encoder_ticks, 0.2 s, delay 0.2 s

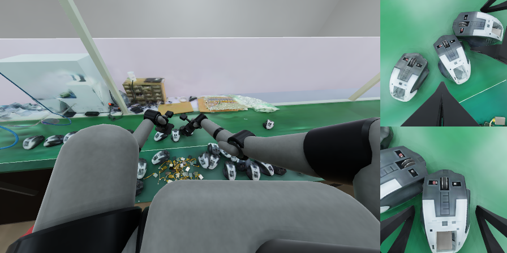R joints -27 -15 -24 -46 -22 35 -34, 621 88 24, 31 46 -83, 83 -56 1, 89. L joints -8 31 -10 -112 30 76 -2, 545 204 96, 43 -15 -89, -34 -94 0, 0. Torso joints 663. Base. Camera 64 61 637, 70 0 -72, 1 -100 1
1739,1874,1777,1523,1802,2443,1660,89,1954,2398,1930,769,2387,2915,2024,0,663,0,0,2048

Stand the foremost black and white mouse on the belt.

1739,1874,1778,1522,1803,2442,1660,56,1954,2398,1929,769,2388,2915,2025,0,663,0,0,2048
